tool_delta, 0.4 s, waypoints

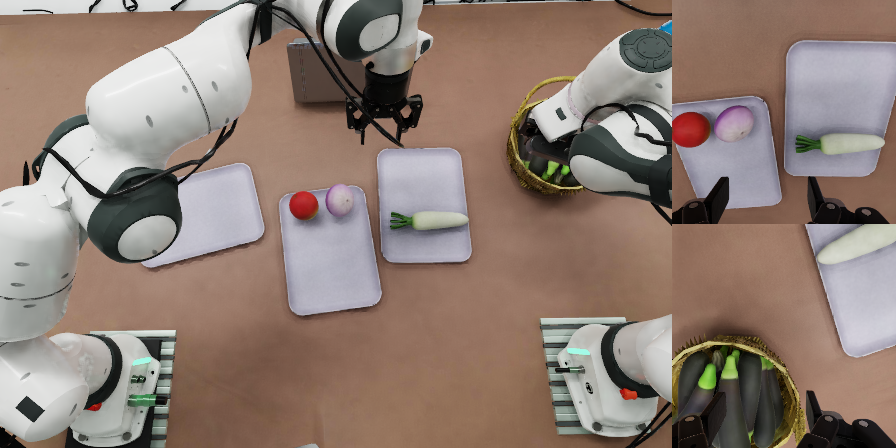R 424 805 447, 7 99 15, -94 1 35, 69. L 85 781 447, 0 96 -29, 100 0 2, 68. Camera 1025, 0 95 32, 100 0 0

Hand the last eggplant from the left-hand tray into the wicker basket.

R505498493499500501501 L500500500500500500501
